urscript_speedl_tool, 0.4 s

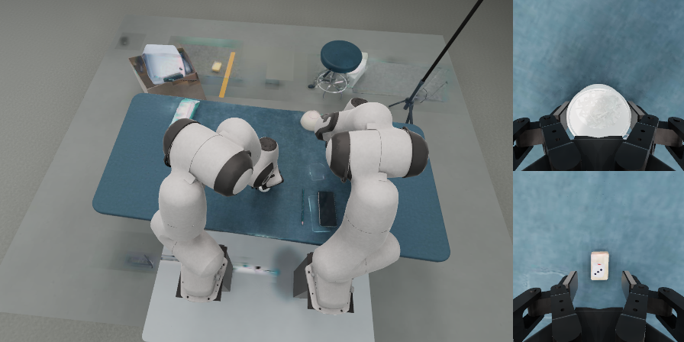R 380 1095 679, 0 100 0, 99 0 12, 50. L 45 1146 532, 0 100 -1, -92 -1 -40, 60. Camera 1168, 1 89 46, 100 -1 0

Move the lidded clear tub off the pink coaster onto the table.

speedl(in_tool([0.001, 0.000, -0.001, 0.00, 0.00, 0.00]), a=5) # right
rq_move(105) # right
speedl(in_tool([0.001, -0.001, 0.003, 0.00, 0.00, 0.00]), a=5) # left
rq_move(195) # left
